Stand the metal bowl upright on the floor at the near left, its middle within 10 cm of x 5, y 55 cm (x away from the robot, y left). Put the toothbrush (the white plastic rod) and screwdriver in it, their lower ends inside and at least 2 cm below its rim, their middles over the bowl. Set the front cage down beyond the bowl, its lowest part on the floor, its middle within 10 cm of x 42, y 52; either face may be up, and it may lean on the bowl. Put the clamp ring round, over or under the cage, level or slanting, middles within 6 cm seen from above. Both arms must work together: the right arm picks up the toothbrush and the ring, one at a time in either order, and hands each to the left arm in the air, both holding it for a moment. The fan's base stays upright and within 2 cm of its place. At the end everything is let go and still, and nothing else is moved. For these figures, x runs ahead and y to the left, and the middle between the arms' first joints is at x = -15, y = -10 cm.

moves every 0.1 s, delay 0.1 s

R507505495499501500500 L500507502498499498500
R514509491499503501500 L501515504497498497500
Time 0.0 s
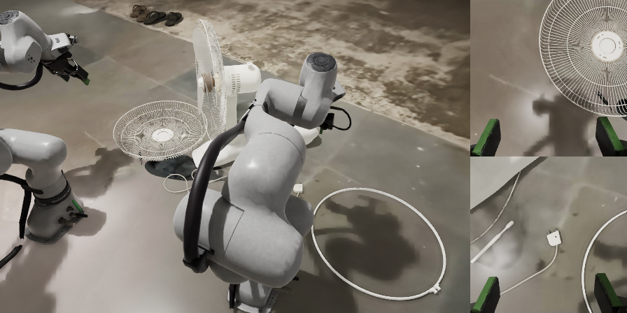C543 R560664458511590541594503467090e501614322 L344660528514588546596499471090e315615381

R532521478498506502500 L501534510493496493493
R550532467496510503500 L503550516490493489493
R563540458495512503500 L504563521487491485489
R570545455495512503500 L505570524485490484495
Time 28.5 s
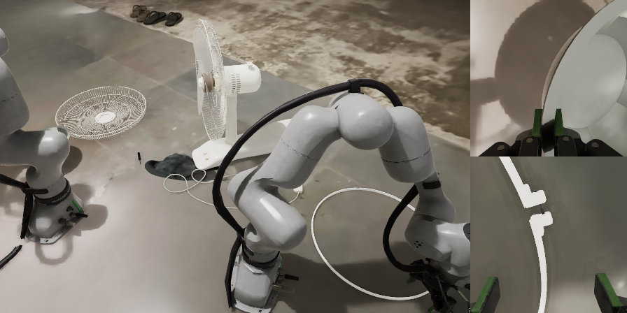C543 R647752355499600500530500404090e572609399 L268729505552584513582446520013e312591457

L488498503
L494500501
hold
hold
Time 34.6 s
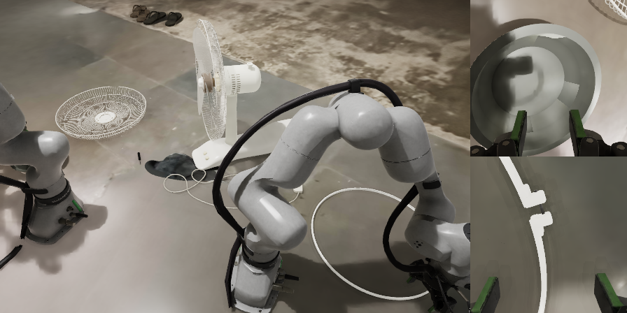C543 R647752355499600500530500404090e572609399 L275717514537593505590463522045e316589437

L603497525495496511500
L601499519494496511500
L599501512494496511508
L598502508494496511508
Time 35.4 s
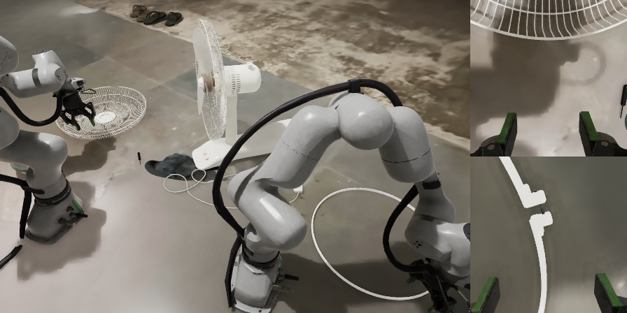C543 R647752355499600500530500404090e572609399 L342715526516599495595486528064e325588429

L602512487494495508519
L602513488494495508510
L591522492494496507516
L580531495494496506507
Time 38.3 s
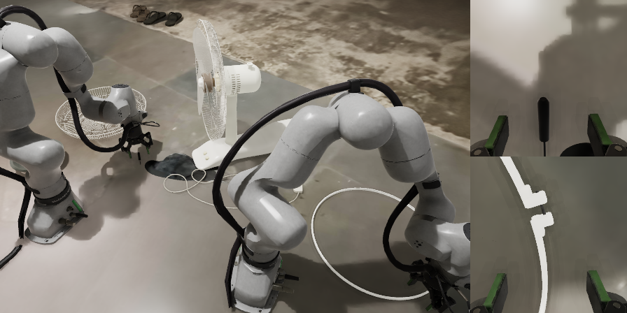C543 R647752355499600500530500404068e572609399 L387752519505599487594500534067e347595469

R503498502500500500471 L496499500500503500472
R502499501499500500481 L496499500500503500482
R502499501499500500490 L496499500500503500492
R502499501 L496499500500503500500
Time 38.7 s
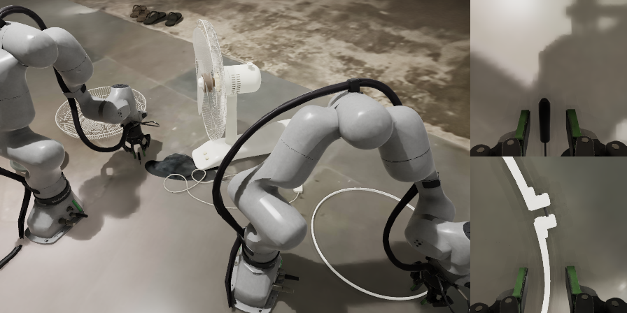C543 R647752356499600500530500405040e572609399 L387752519505599487594499534039e346595469

R502499500 L497499500
R502499499 L497499499
R501499498 L497499499
R501499498 L497499499
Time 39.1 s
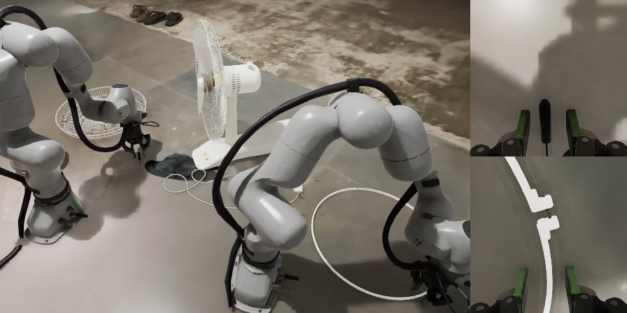C543 R647752356499600499530500405039e571609400 L387752519505599487595499532039e346595469

R501499498 L498499499
L498499499
L498499498
R500500499500500500460 L499499498499500501460
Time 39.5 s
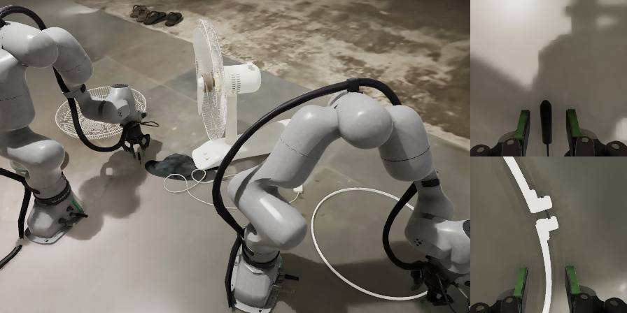C543 R648751356499600499530499405039e571609400 L387752520505599487595499532039e346595469

R500500499500500500460 L499499498499500501460
R500500500500500500463 L499499499500500501463
R500500500500500500473 L500499500500500501474
R500501500500500500482 L500499500500500500484
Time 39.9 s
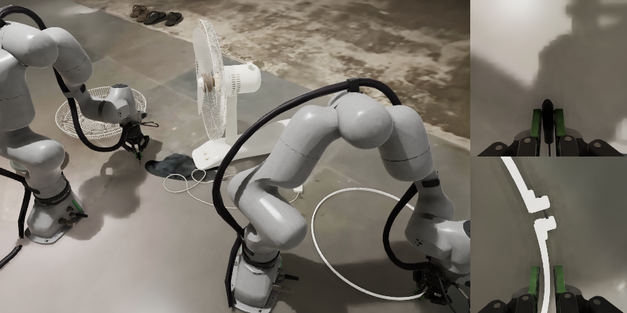C543 R648751356500600499530499404013e571609400 L386752519505599487595500531013e346595469

R500501500500500500491 L500499500500499500489
R500501500500500500494 L500499500500499500490
R500501500500500500494 L500499500500499500490
R500501500500500500494
hold
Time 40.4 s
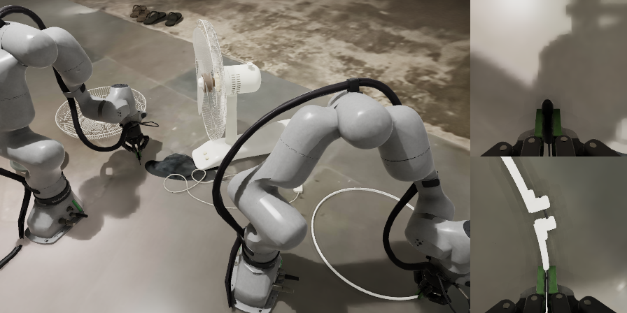C543 R648751356500600499530499404005e571609400 L386751519505599487595500532010e346595469

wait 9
L501493500
L501486500
L500468501
L500452503
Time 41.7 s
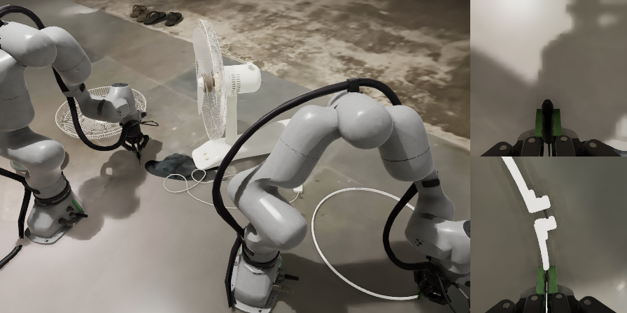C543 R648751356500600499530499404005e571609400 L386750519504599486595500532010e345594467

L496440504
L491434506
L471442508501501500490
L452453509500503500490
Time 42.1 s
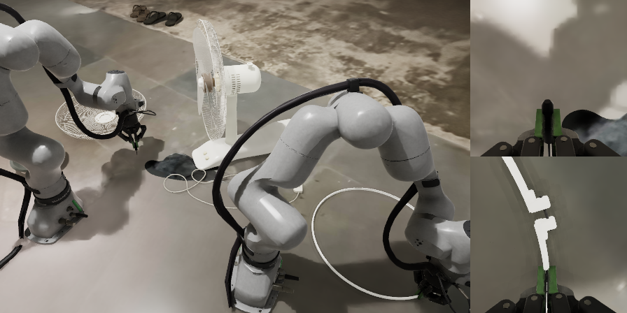C543 R648751356500600499530499404005e571609400 L385734520504599486595500532010e340590454

L429469510499505499490
L413480510499506499490
L405488508499507499490
L404490507499508499490
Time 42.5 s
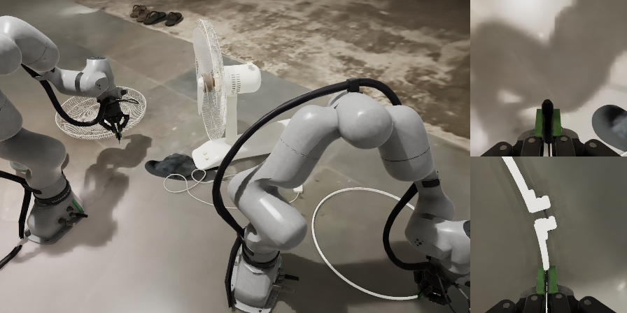C543 R648751356500600499529499404005e572609400 L364724523504599485595501531010e332588443

L406493503498508498490
L408495501498508498490
L409499497498508498490
L409502494499508499490
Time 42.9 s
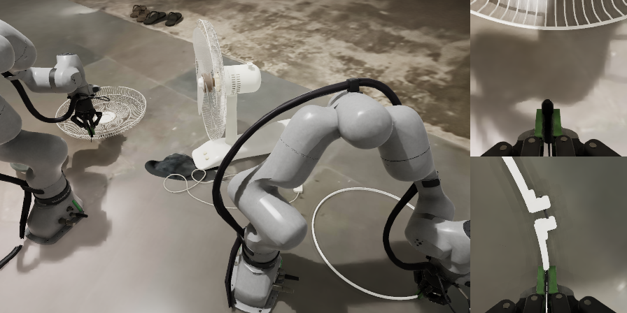C543 R648751356500600499529499404005e572609400 L335722524504598482597501526010e328588439

L409507489499509499490
L409510486498509499490
L409515482498508499490
L408519480498508499490
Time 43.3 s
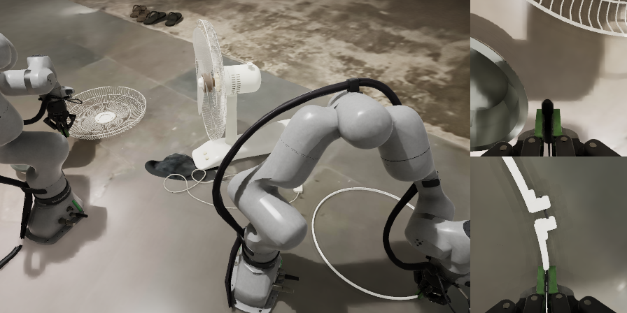C543 R648751356500600499529499404005e572609400 L307723520503598481598501521010e324588438

L409521482498508499490
L408522485498508500490
L423519492498508500490
L438516496498507501490
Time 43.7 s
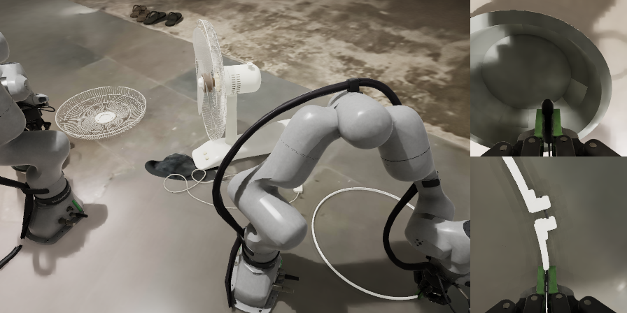C543 R648751356500600499529499404005e572609400 L282727511505598479599499516010e321588442

L460512503498506502490
L475509506499505502490
L484506508499504502490
L487505507500504501490
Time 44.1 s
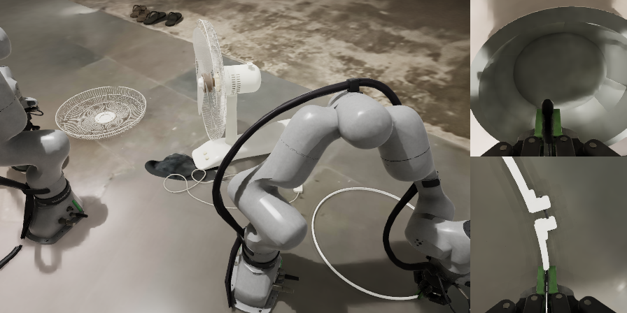C543 R648751356500600499530499404005e572609400 L273730509504597478599499514010e319589447

L488504507500504501490
L489503507500503501490
L490503506
L493503504
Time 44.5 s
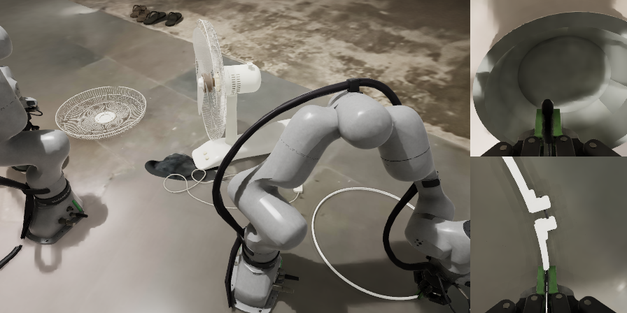C543 R648751356500600499530499404005e572609400 L271730510503597478599499512010e319589449

L496502502
hold
hold
L503499501
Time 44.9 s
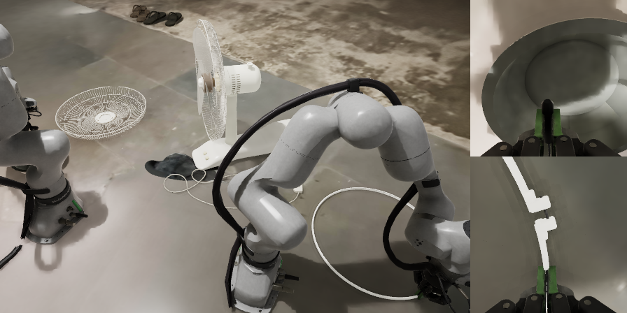C543 R648751356500600499530499405005e572609400 L269731511502597477599500511010e318589452

L503499500
L502499500
L502499500
L502499500
L502499500
L502499500
L502499500
L502499500
L502499500
L502499499
L502500499
L502500499
L502501499
L502501498
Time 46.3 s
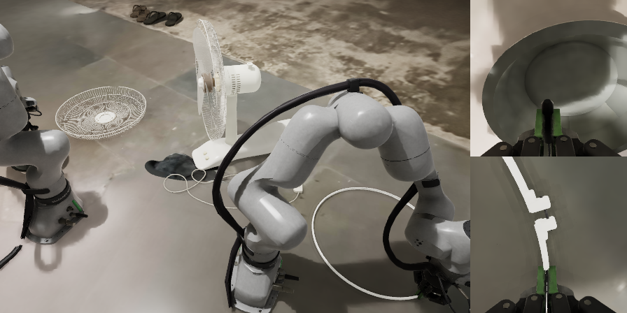C543 R648751356500600499530499405005e572609400 L269731511502597477599500511010e318589451

R500495500 L503508499
R500490500 L503515499
R500477500 L504532501
R499463500 L503548502
R494444507502500500494 L501551502
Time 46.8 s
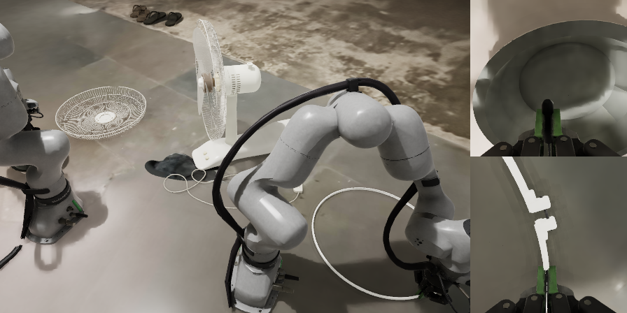C543 R649749355500600497531497405005e569607400 L271736511504598479599499513010e318590455

R488430516505500501494 L499549501
R477415529509500500494 L497537502498503501490
R468408537511500500494 L496527503499503501490
R466431536512501500494 L496516503
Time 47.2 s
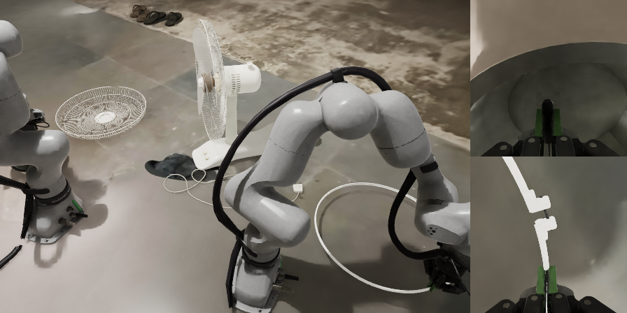C543 R650728356501600492534492406005e557599395 L272747510503597478599500513010e316593465

R462438541516500501494 L496509504
R465457533515501501494 L496506504
R466443534514500500494 L497505504
R465428537514499499494 L497505504500502499516
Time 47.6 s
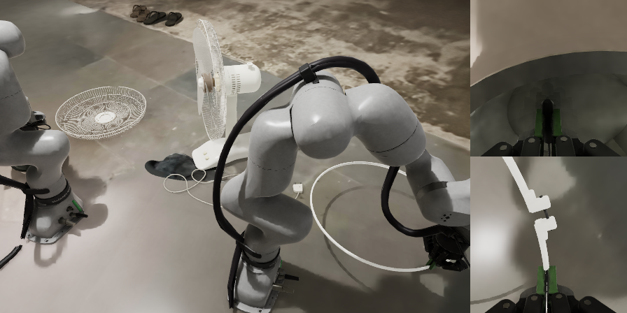C543 R644714363500600497535498407005e540591376 L272748510503597478599500513010e316593467

R464412540513498499494 L497505504500502499516
R464401538512498498494 L496505504499502500515
R464396532510499497494 L496504503499502500507
R464397527508499497494 L496494502
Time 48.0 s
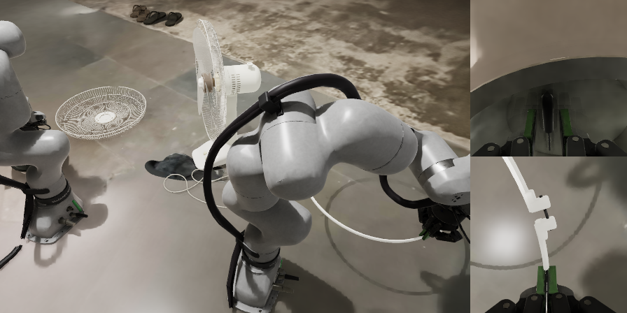C543 R636693377499600509540508409005e524591356 L272749511503598478599500511026e316594468

R463400523507499498494 L497484500
R463403521505499498494 L499460499
R464404521505500499494 L501438497
R464405523505500500494 L506417496501500500500
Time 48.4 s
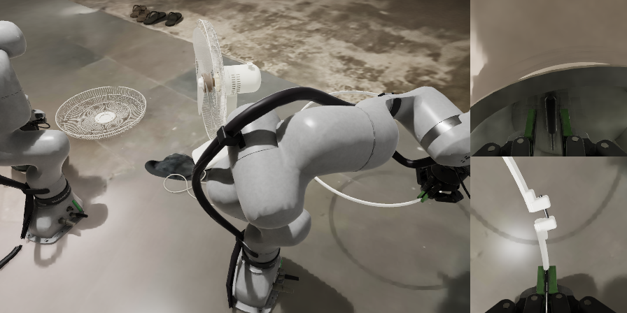C543 R628664388501599516544514412005e511595346 L271746513503597477600500510025e317593466

R465405523506500500494 L511405496
R466407523505500500494 L522401495504501501500
R466408523505499501494 L531402496505502501500
R464412524504498501494 L540405498506504501500
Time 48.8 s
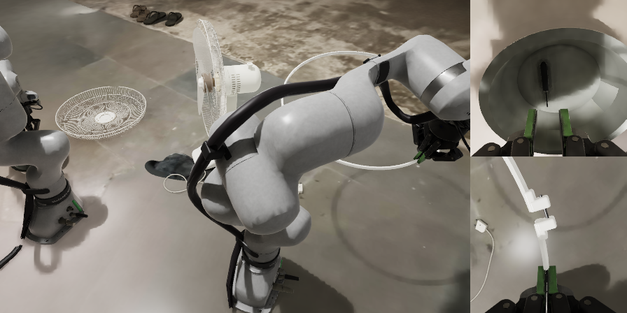C543 R619637398502597522548519415005e508597344 L273722515504598479600498508025e320589445

R461415524504498500494 L545407498506505502500
R457422524503497500494 L547409499506505502500
R453428523502496499494 L548410499507504502500
R449436523502494498494 L548411500507504501500
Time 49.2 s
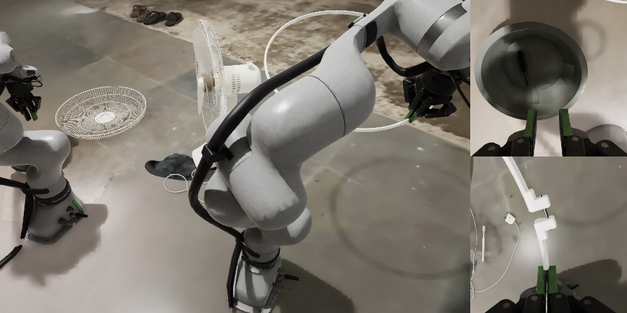C543 R606611411501596528556523420005e508596345 L288691519502599487600497499025e325590420

R445441523501493498494 L549412501507504500500
R439448523501492497494 L549413501507504500500
R435454523500491497494 L548414501506503500500
R429461522500489496494 L547416497506503500500
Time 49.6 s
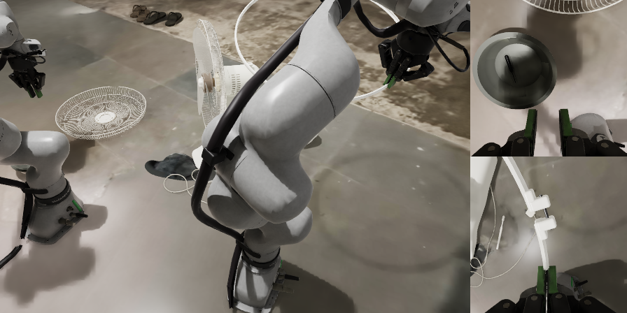C543 R590595423501595530567522429005e508596346 L303665522502600496600498491025e327594408

R426467522499488495494 L546416495506503499500
R421475522499487494494 L545418489506503499500
R417480522499486493494 L544418485507503499500
R414486521498485493494 L543419479507504499506
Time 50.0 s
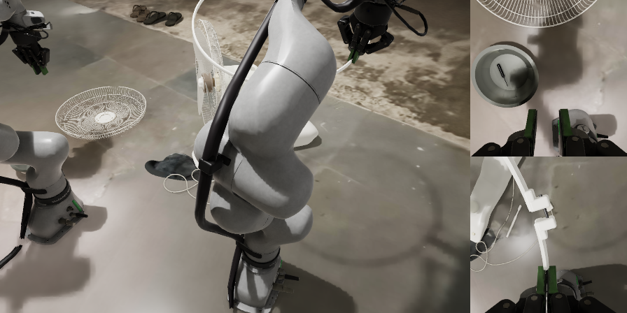C543 R570588434502595530579517441005e507596345 L316643522502600503599498484025e327596403

R412490521498484492494 L543420474507504499506
R412493521498484492494 L543421468507504499509
R413495522498484492494 L543422465507504499500
R415495523498484491494 L542424460508504499508
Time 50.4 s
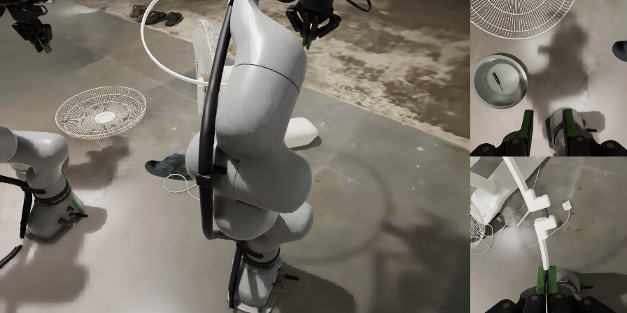C543 R542585446503595529591509461005e505597344 L331619516504599513597499475034e326598399

R417493525499484491494 L541425457508504498500
R418491529499484491494 L541426455508504498509
R419489533500484491494 L541426454507504498505
R423488535500485491494 L544432454506503498508
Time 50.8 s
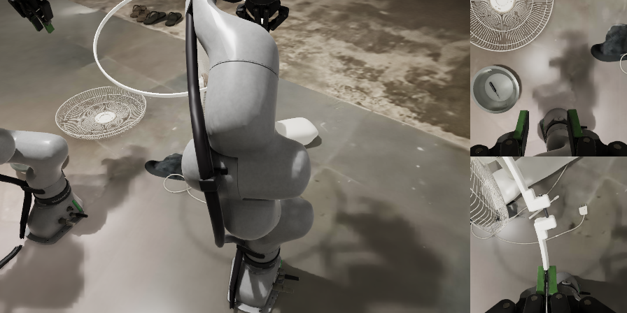C543 R514585455506596528599499483005e504596347 L346596505507597523594502465043e326600397

R425487536500485492494 L548438455505502498500
R443486529500489494494 L554452458503500499500
R460486522501493495494 L559464461
R482486512501499497494 L549477470499496499500
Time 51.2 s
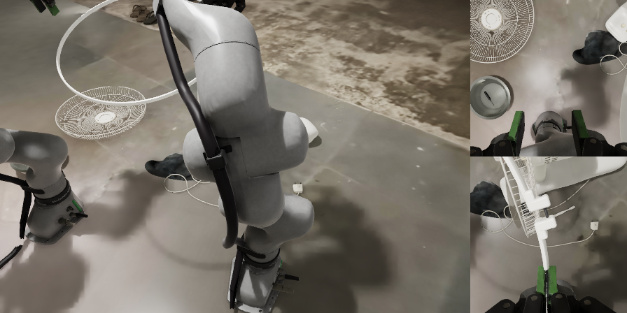C543 R488585466507596528600492505005e505592356 L366578490510595531591504458049e327599398

R497486505502503497494 L537486478498495499500
R505487499502505497494 L517492488497494499500
R508489496502506497494 L503495494497494499500
R508491494502506497494 L495496497497494498500
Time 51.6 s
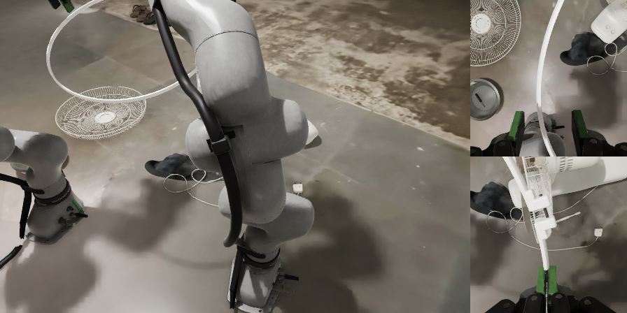C543 R486584469505596528599492508005e505591360 L377575485510595531590505457049e330598400

R508492493502506497494 L492497497498494498500
R506494492501505497494 L492498496498494498500
R504496493500504498494 L491498496498494499500
R503499495 L492498496498495499500
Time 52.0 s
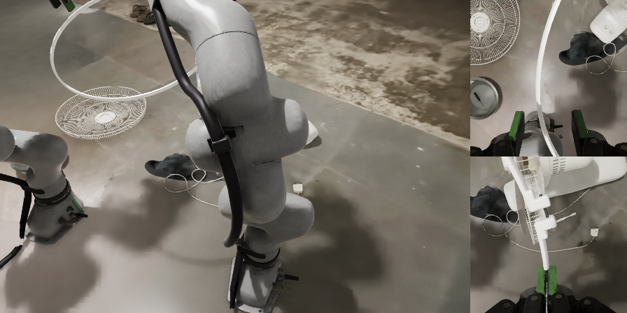C543 R487582468509595529599490504005e506591360 L377575485510595530591504458049e330597401

R502500497 L494499498499497499500
R501501499 L497499500
hold
hold
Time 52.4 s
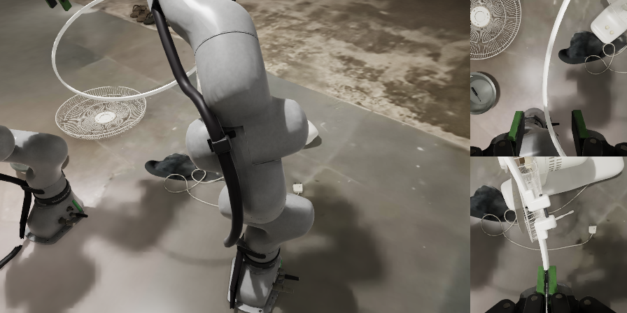C543 R487582467510595529599489502005e505591360 L375574484510595529592502462049e329597401

hold
hold
hold
hold
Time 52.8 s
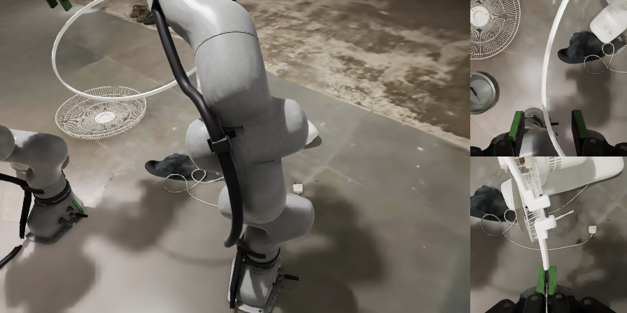C543 R487582467510595529599489502005e505591360 L376575484510595529592502461049e329597401

hold
L499505502
L499510504501499500500
L499523509501498500485
L499534513501497500485
L500539514502497499488
L499539512503498499500
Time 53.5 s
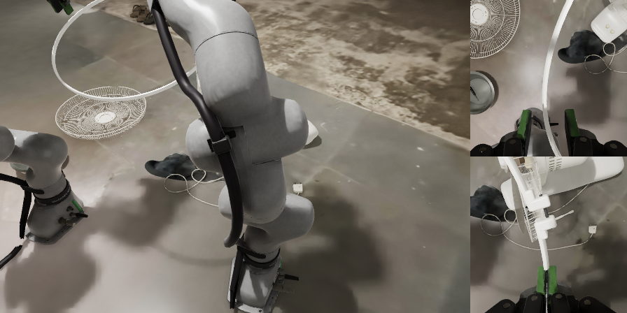C543 R487582467510595529599489502005e505591360 L376579486510596528593502462035e329598400

L499532507503498499500
L498525504503499499500
L498517502503499499500
L499511502503500499500
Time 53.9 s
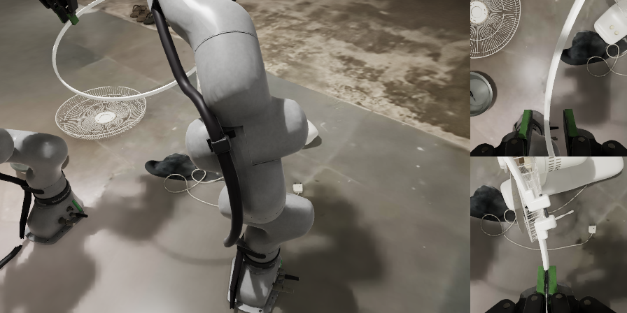C543 R488582468510595529599489502005e505591360 L376586489509596528593502464034e328600396

L499508503503500499500
L499506503
L499506503
L500505503
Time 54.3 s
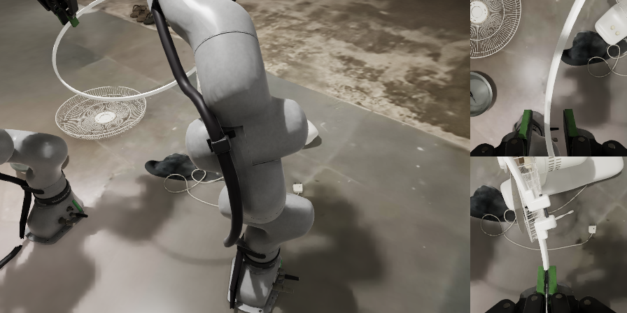C543 R488582467510595529599489502005e505591360 L376587489509595528593502464034e328601394

L499505502502500499466
L499504501501501500466
L499502500501501500468
L500501500500501500479
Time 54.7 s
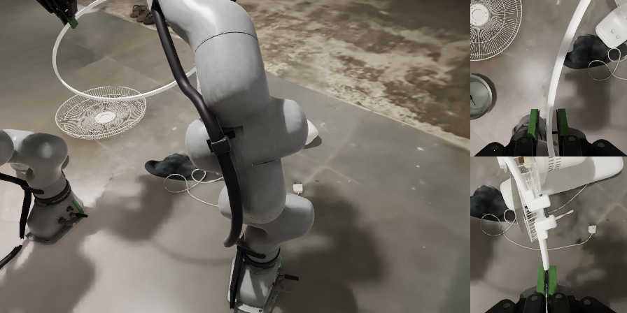C543 R488582467510595529599489502005e505591360 L376589489509595530594502465016e327602393

L501499500500501500488
L500499501500501500494
L500499501500501500494
L500499501500500500494
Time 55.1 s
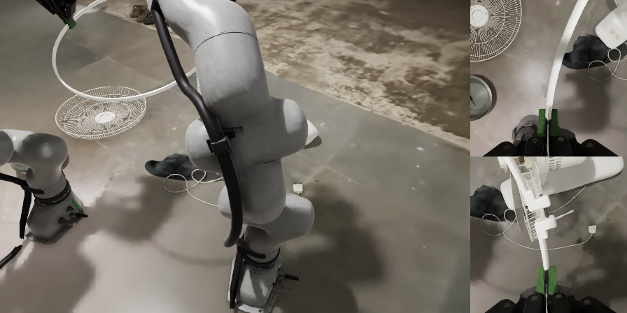C543 R487582467510595529599489502005e505591360 L376589489510595530593502464006e327603392

hold
hold
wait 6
R501500500500500500540
R501500500500500500540
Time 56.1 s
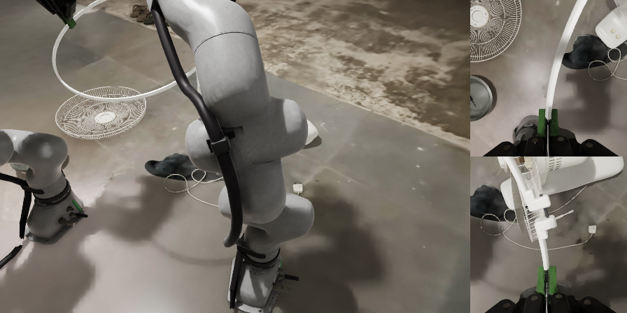C543 R487582467510595529599489502006e505591360 L376589489510595530593502464006e327603392

R501500500501500500540
R499500500501500500534
R499500499501500501525
R499500500500500501516 L502499499
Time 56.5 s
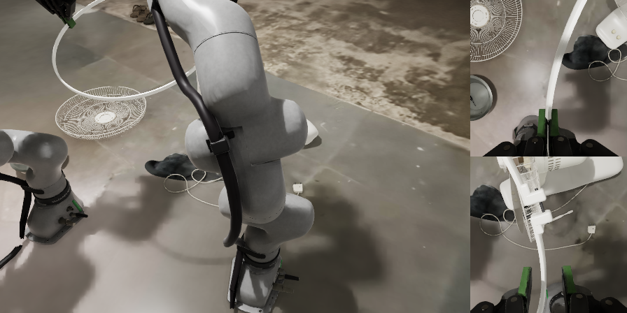C543 R488582467510595529599489502042e505591360 L375589489510595530593502464006e327603392

R499501500500500501508 L502499499
R498501501 L502499499
R498501501 L502499499
L502499499
L502499499
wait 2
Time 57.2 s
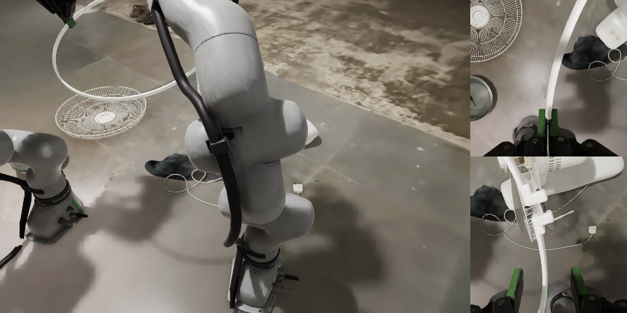C543 R488582467510595529599489502050e505591360 L376589489510595531593502464006e327603392

hold
R499495498
R498490497
R498478493 L492501504
R497466490 L484501509499499500494
